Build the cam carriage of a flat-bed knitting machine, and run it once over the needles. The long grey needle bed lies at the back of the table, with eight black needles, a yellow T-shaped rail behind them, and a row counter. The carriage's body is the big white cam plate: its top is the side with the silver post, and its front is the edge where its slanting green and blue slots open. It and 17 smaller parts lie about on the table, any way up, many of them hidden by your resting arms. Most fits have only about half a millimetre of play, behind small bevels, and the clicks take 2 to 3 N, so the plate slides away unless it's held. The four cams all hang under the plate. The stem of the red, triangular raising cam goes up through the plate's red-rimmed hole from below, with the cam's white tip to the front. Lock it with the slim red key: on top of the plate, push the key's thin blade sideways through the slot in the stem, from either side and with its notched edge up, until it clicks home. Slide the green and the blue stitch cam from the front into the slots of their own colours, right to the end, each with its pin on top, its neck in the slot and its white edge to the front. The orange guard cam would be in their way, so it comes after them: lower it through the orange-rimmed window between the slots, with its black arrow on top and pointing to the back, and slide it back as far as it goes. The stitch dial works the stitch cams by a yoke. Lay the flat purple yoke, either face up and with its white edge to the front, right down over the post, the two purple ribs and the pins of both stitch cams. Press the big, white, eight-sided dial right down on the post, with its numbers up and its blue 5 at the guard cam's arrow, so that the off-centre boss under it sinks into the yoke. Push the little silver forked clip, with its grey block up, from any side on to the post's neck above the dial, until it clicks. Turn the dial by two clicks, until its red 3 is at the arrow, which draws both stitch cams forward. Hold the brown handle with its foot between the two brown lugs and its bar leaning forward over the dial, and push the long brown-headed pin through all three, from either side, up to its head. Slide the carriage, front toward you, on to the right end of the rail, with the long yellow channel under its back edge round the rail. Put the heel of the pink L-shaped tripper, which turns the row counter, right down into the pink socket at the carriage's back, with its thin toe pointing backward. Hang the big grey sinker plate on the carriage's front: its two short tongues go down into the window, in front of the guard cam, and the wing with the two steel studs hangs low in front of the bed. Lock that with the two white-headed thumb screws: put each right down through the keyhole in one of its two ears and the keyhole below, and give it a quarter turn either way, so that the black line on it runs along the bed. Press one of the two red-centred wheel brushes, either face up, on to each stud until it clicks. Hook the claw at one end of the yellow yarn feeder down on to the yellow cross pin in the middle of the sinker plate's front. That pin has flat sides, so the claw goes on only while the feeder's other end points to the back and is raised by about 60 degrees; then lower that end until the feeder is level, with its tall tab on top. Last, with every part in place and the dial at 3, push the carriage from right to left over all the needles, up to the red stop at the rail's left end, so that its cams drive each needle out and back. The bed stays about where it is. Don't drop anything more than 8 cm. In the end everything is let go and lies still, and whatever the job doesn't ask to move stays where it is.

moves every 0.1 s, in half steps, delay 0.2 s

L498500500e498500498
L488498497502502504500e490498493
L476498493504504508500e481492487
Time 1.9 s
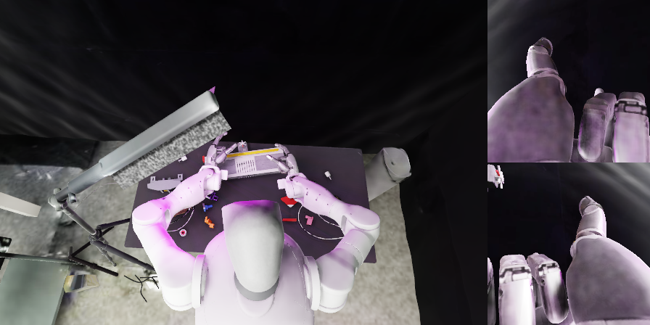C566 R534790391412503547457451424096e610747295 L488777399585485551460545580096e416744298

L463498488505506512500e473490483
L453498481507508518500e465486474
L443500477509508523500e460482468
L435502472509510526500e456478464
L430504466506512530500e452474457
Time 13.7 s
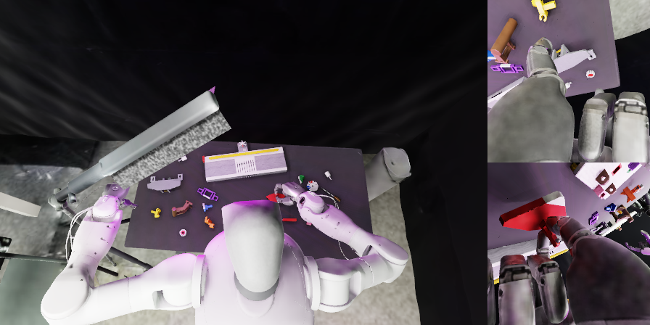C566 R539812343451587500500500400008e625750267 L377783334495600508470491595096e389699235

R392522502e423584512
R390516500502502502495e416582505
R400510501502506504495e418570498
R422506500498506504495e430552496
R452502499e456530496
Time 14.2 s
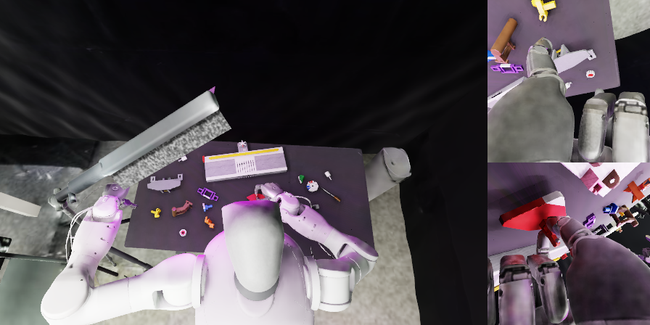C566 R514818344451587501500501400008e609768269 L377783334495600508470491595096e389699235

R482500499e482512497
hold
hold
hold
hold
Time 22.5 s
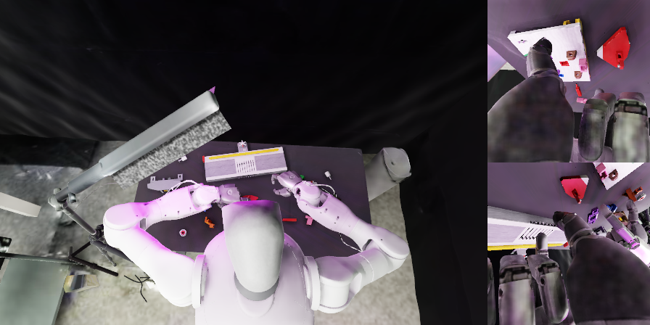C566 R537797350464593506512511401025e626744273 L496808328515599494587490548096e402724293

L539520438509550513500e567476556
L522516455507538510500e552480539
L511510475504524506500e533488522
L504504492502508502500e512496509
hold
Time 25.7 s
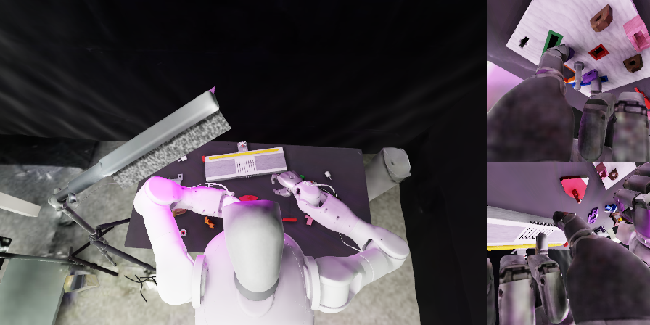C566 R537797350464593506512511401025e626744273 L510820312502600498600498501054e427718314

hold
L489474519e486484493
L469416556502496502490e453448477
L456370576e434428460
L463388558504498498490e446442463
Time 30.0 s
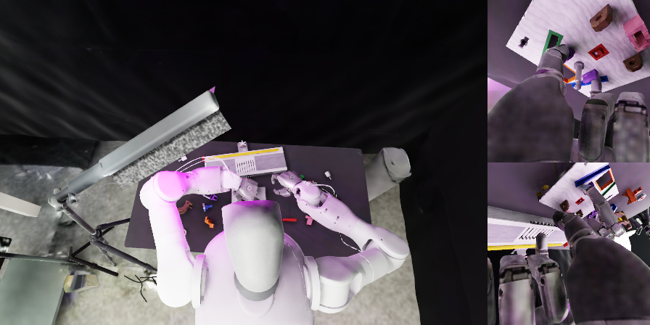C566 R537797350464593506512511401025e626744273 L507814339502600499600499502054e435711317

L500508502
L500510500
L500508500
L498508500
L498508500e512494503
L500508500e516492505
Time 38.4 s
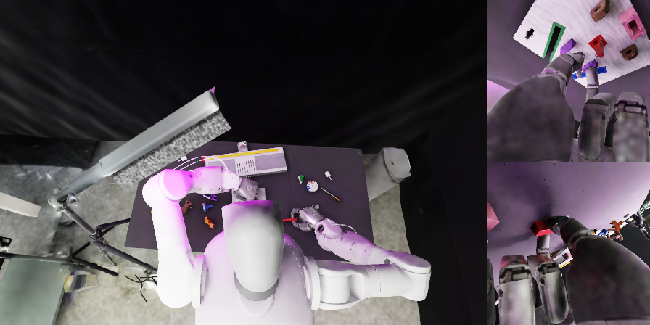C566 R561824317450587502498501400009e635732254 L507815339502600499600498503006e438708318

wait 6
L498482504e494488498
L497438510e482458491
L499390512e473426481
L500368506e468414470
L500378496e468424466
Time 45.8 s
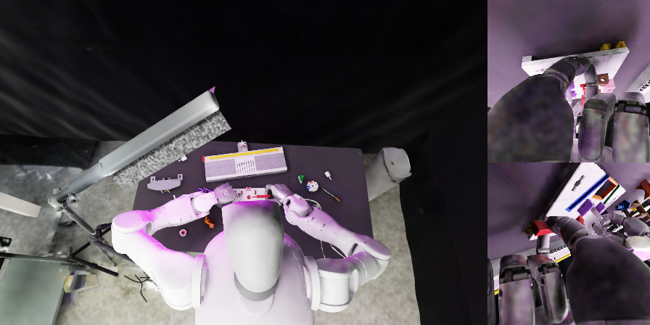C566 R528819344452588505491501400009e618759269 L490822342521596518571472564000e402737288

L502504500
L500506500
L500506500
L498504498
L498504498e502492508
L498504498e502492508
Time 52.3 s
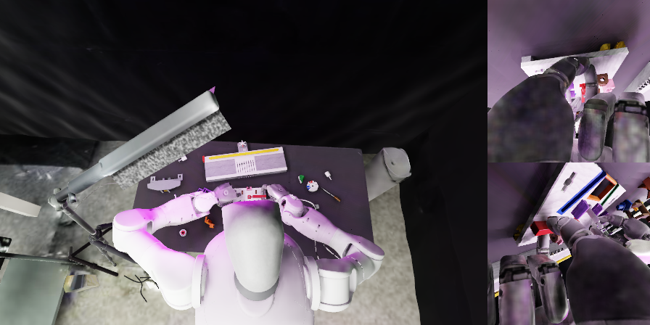C566 R523820345452588505490501400009e614763269 L490822343522596519571471564000e403736289

R494500500e490512491 L496506498
R492500500e489514489 L496506496
R490500499 L496506496
R494500500 L496506498
R494500500 L496506498
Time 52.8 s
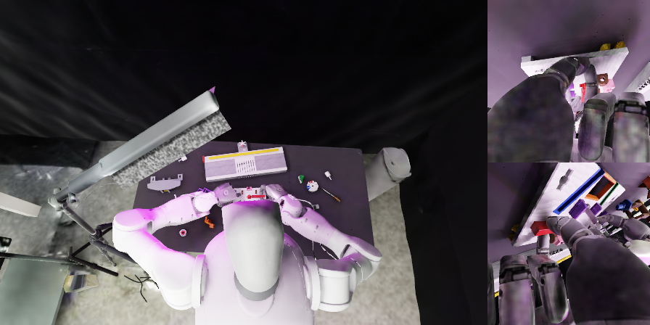C566 R522820345453588505490501400009e612765269 L490822343522596519571471564000e403736289

R494500500 L496506496
R492500500 L496506496
R494500500e491512489 L496506498
Re493510490 L496506496
L496506496
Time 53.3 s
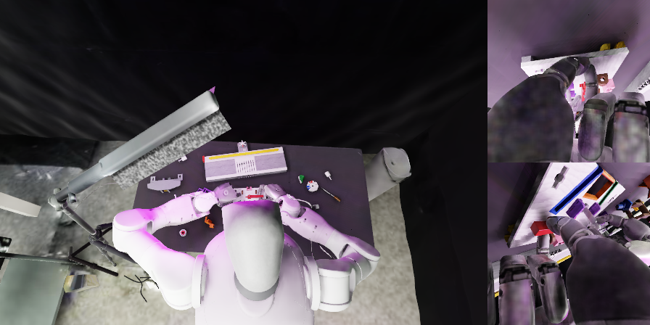C566 R521820345453588505490501401008e611766269 L490822343522596519571471564000e403736289

L496506496
L498506496
L498506496
L496506496
L496506496
L496506496
L496506496
L498506496
L498506496
L496506496
L496506496
R498500498500500502523 L496506496
R498500498500500502523 L496506496
R496500498500500502516 L498506496
L498506496
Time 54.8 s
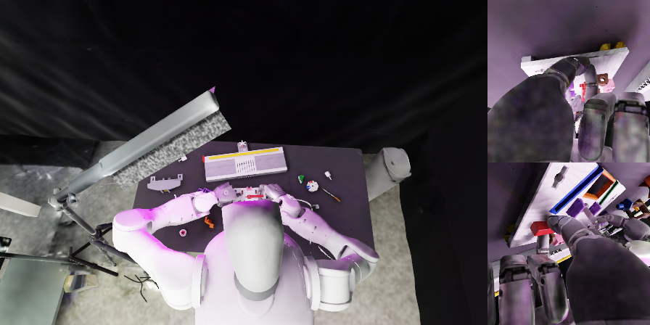C566 R520820345453588506490501401018e610767268 L490822343522596519571471564000e403736289

L496506496
L496506496
L496506496
L496502496
L498500496
L498498498
L498496498
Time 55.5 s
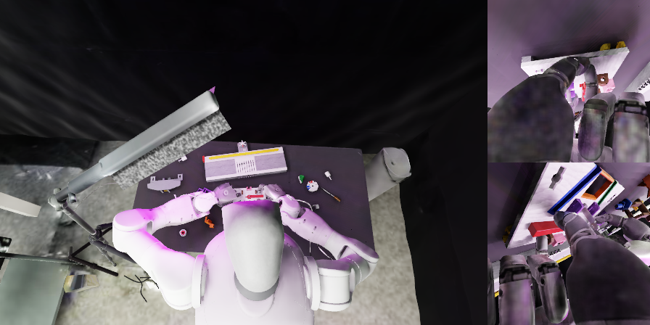C566 R520820345452588506490501401026e610767268 L490822343522596519571471564000e403736290

L498494500e501484510
Re493510490 L498494500e501482512
Re491512487 L500490502
L500496500
hold
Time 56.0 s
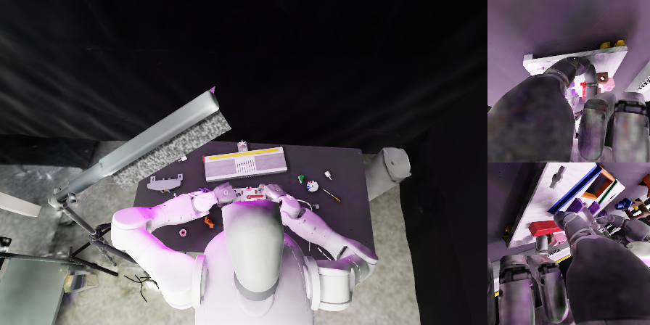C566 R520820345452587506490501401026e610768267 L490821343521596518571472564000e403734291

hold
hold
R506490500e504496498
R516474499e516486499
R518472499e518484497
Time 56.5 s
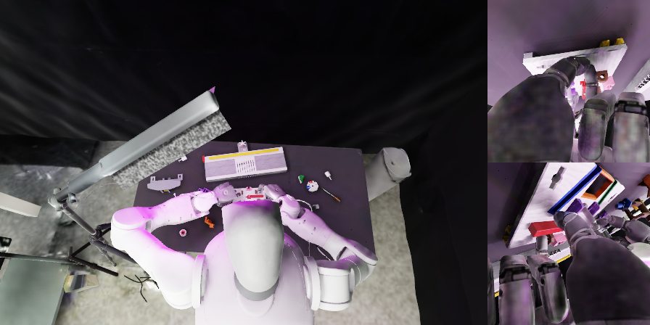C566 R520820344452587506490501401026e610768266 L490820343522596518571472564000e403733291

R510486501e508492498
R502498500
hold
hold
hold
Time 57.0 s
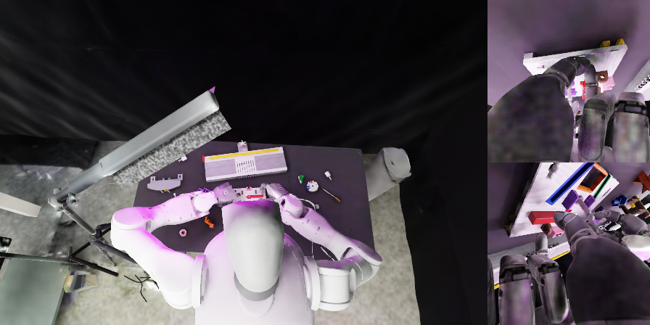C566 R522816344452587506490501401026e613765266 L490820343521596518571472564000e403733291

R498492496498496502500e508492506
R493476486496488508500e523470519
R493462476491484514500e538448530
R504456472487484515500e545434528
R511460475487488513500e541438520
R511474485492494508500e526458509
R506490494e510482503
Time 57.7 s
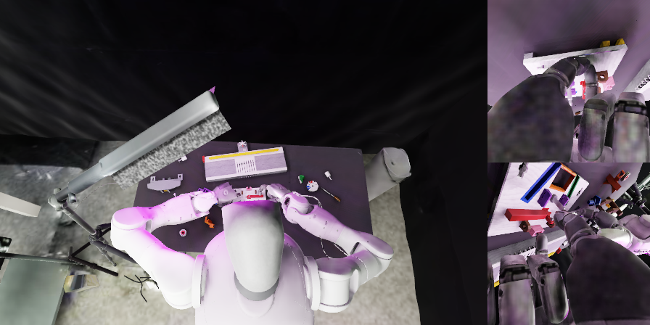C566 R521808338443582492502492400026e619756271 L490820343521596518571472564000e403733291

hold
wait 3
R498500500e500500500
R494500498e500496506
R488500493498496500500e499492514
R484500491496492500500e497488522
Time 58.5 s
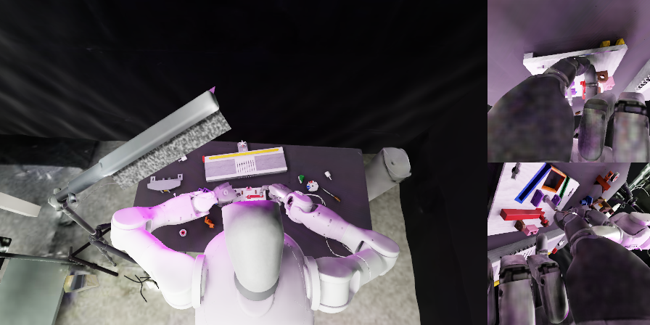C566 R522806337442581489504490401026e622751273 L490820343521596518571472564000e403733291

R483502489496490500500e496484528
R483504487496488500500e496480532
R485506485494486498500e496474536
R491508485494488494500e496468540
R499512488494488492500e496460542
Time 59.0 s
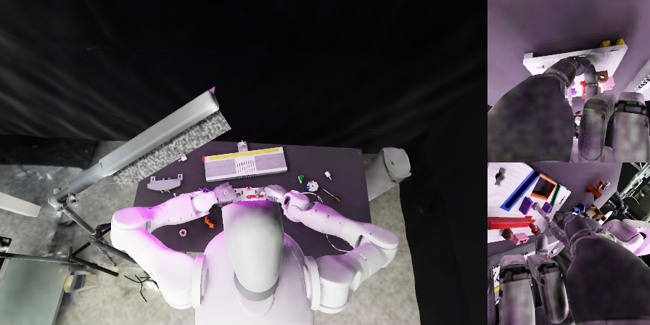C566 R518806334443580481512486402026e622746279 L490820343521596518571472564000e403733291

R508514492492488492500e494454542
R520514495493490488500e496448538
R534514502495494486500e496442536
R548516509495496484500e496436532
R561514515495500482500e496432528
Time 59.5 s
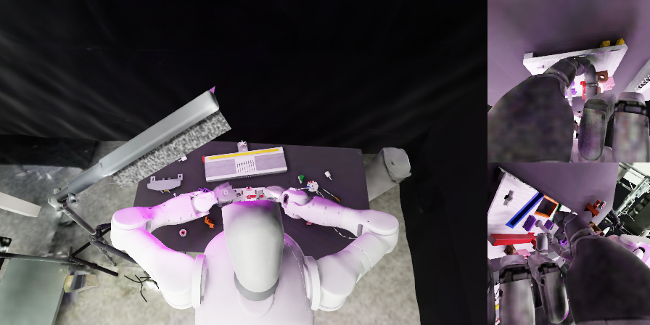C566 R521810331453583470520477405026e620735290 L490820343521596518571472564000e403733291

R573510522495502480500e497428520
R587504529497506480500e497426514
R596498533499510478500e498424508
R604492538501514478500e498426500
R608484540501516480500e498428494
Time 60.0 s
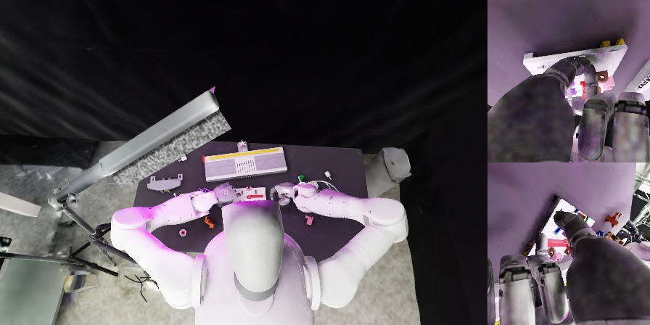C566 R540813336467589467513470406026e619716295 L490820343521596518571472564000e403733291

R610476540501518482500e499432490
R610470538503518484500e499436484
R606466534505518484500e499440480
R599464529505520486500e499448480
R587464525505518490500e499456480
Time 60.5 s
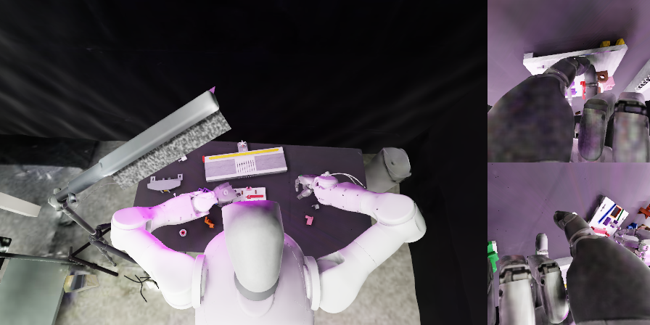C566 R569808346478594473492470405026e619698293 L490820343521596518571472564000e403733291

R575468520506516492500e499462480
R561472515506514492500e499470484
R544478510502510494500e499480488
R526488505502506498500e500488492
R510496501e500496498
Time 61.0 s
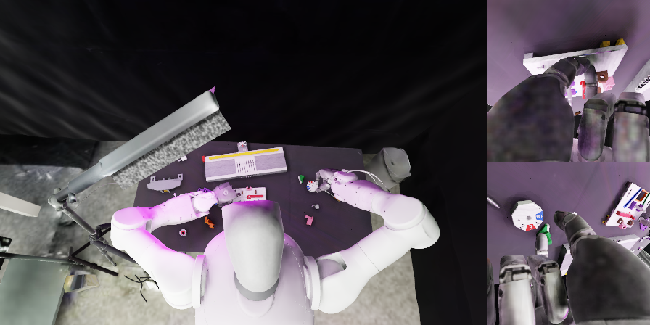C566 R589799351482596480476476406027e619688288 L490820343521596518571472564000e403733291

hold
hold
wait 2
R500502508500502496500e491498510
R496510528505506490500e472496533
R489520548509512484500e449496557
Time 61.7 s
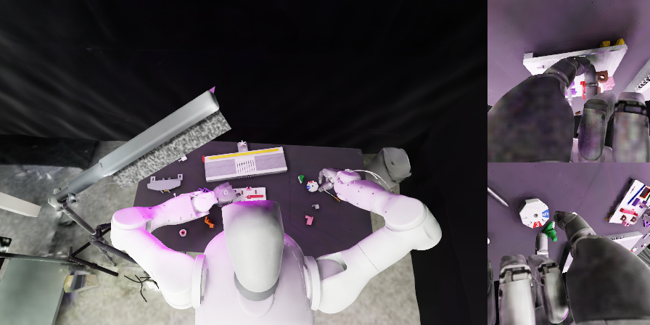C566 R591798352483597481473477406027e617687289 L490820343521596518571472564000e403733291

R477530561513518481500e426502576
R461540562515520481500e411514583
R445546553515518483500e404526579
R438546539513516487500e406532567
R443542523511512491500e423532548
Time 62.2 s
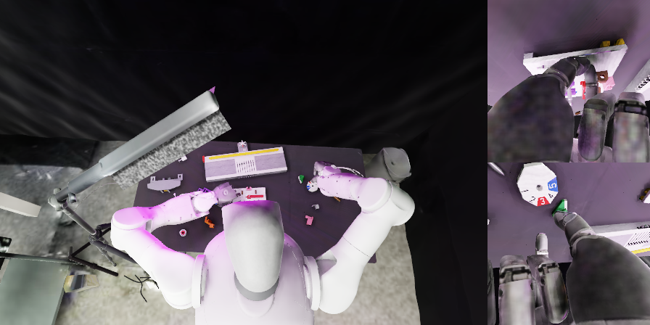C566 R585806366495600494457492410027e602688304 L490820343521596518571472564000e403733291

R461528510506506494500e452522527
R484512501e481510509
hold
hold
hold
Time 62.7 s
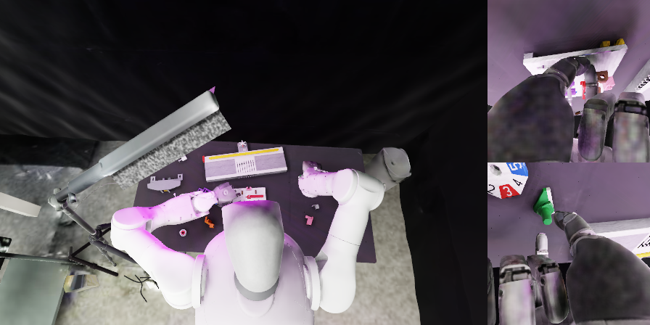C566 R575813370501600500450501413027e588693313 L490820343521596518571472564000e403733291

hold
R502504500
R502510500
R500512500
R500510500e477504509
R500508500e475502509
R500508500
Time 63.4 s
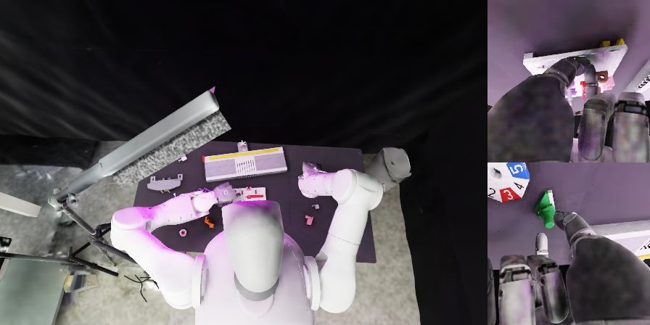C566 R576815370501600500450501414027e587695314 L490820343521596518571472564000e403733291

R502508500
R502508500
R500508498
R500506498e484502505
R500506500e482502505
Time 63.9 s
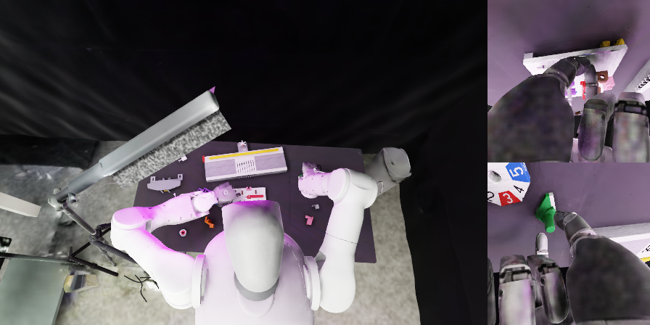C566 R576817371501600500450501413027e584696315 L490820343521596518571472564000e403733291

R500506502
R500508500
R500508498
R500508498
R500506500
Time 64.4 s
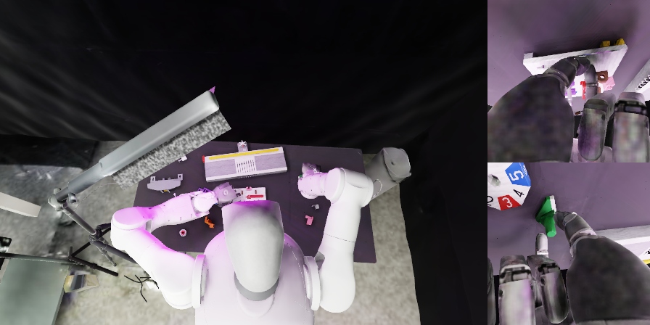C566 R576819371501600500450501413027e582697316 L490820343521596518571472564000e403733291

R500504500
R500502500500500500472
R500500500500500500472
R500500500500500500493
R500500500500500500493
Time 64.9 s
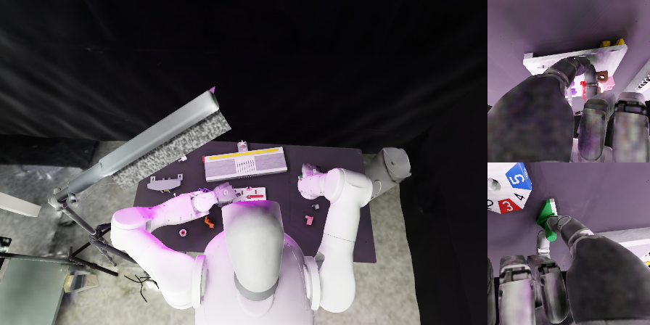C566 R576820370501600500450501413009e582698316 L490820343521596518571472564000e403734290

R500500500500500500493
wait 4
L504496502494494496500e500504498
L514486509483482487500e499516488
L519476513471470476500e495530478
L517472515466466470500e496534472
L509474513467470472500e495528474
L504482508479480481500e497518480
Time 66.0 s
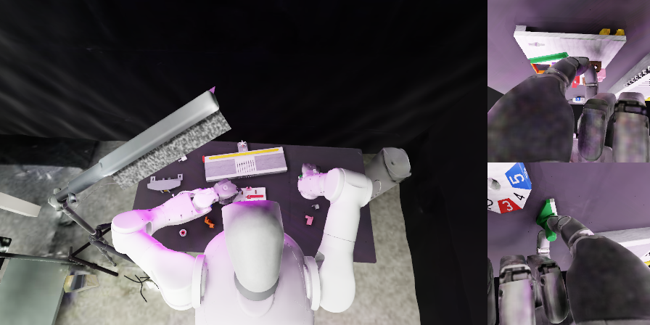C566 R576820370501600500450501413009e582698316 L493816345532594507556475579000e402737288

L500494502492492494500e498508492
hold
hold
hold
hold
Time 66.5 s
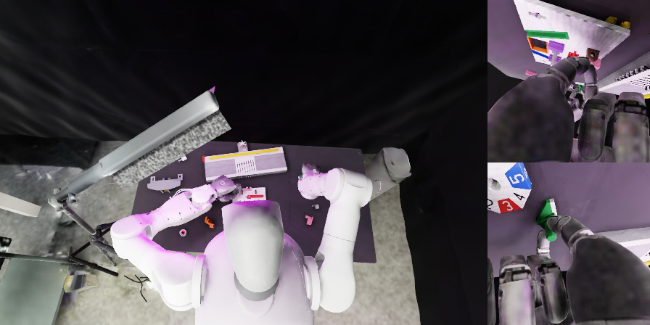C566 R576820370501600500450501413009e582698316 L494813346542591500543480588000e402741284

L500502504494496496500e502506496
L501506510483484483500e505524488
L499514514472472470500e509542476
L491520518466466464500e512550469
L483518517468466466500e510546466
L485514509479478477500e507530476
L494508502491492489500e505512490
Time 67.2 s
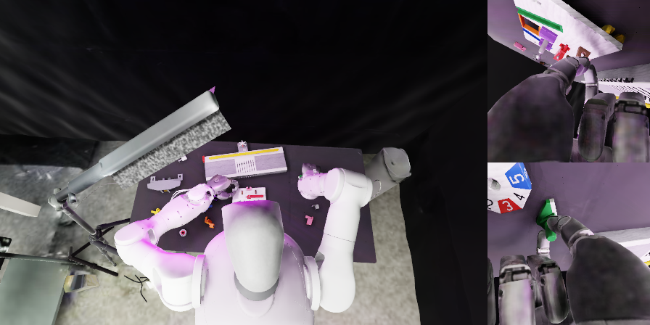C566 R576820370501600500450501413009e582698316 L493815351562579493520493598000e403749280

hold
hold
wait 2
R486490491496498504493e506488496
R452462465485492511493e521458483
R413426435475480517493e536428464
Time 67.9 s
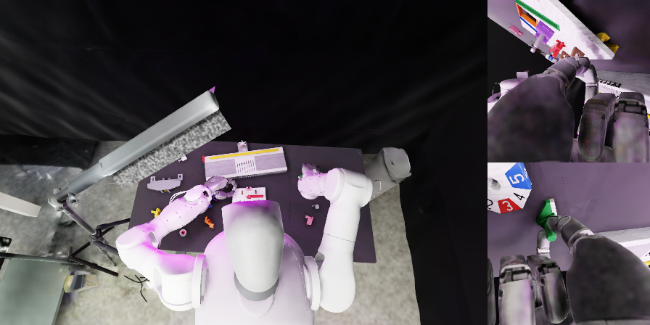C566 R575819370501600500450500413009e583696315 L491817351568573492513499599000e404752277

R390394416473470519493e545412446
R391380408475462517493e547414436
R412392415483462511493e541432440
R449430443492476506493e526460459
R481472479498490502493e511484483
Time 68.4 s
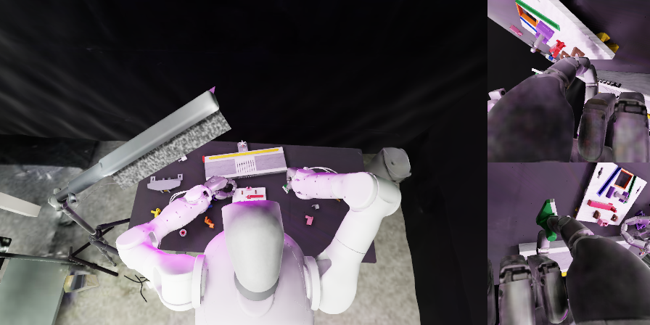C566 R551796350490597476475475407009e592679305 L491817351568573492513499599000e404752277

R498494496
R500500500
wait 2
R498502498e500502502
R487510489498492500493e500510506
R473520479494484502493e501520514
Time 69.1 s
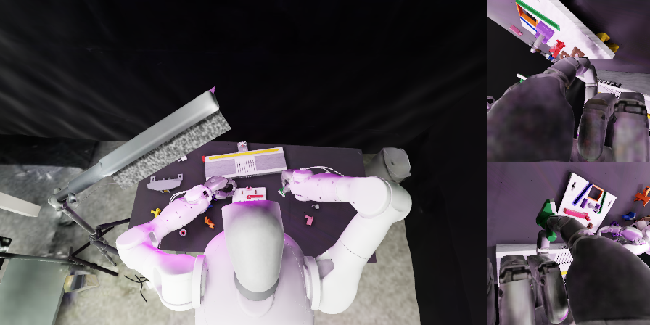C566 R547790344490596474483472405009e595675301 L491817351568573492513499599000e404752277

R460528466492476504493e505532520
R448532455492470504493e507542524
R441536447492466506493e507550526
R435538440492462508493e507560526
R429536434491458510493e509568526
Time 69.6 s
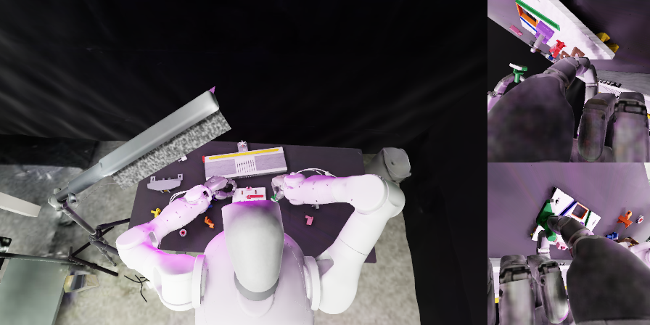C566 R537796336494594467503467406009e595683305 L491817351568573492513499599000e404752277

R427534434493456512493e509576525
R427530434497456514493e509582521
R429526434499458516493e511588515
R433522440503462516493e512592507
R439518449507466516493e512594501
